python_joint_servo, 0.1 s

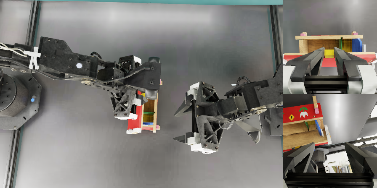R joints 12 -11 24 -177 -45 16, -97 -71 205, -16 51 -85, -98 4 20, 55. L joints -2 -1 21 -1 37 1, -13 19 165, -2 -53 -85, -100 3 0, 16. Camera -173 14 812, 25 2 -97, 3 -100 -1
right.servo_j([0.217, -0.191, 0.426, -3.082, -0.777, 0.279])
right.gripper.move(0.055)
left.servo_j([-0.026, -0.018, 0.374, -0.018, 0.652, 0.024])
left.gripper.move(0.016)

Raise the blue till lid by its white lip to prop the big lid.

right.servo_j([0.217, -0.179, 0.430, -3.083, -0.780, 0.280])
right.gripper.move(0.056)
left.servo_j([-0.025, 0.013, 0.320, -0.022, 0.698, 0.027])
left.gripper.move(0.013)
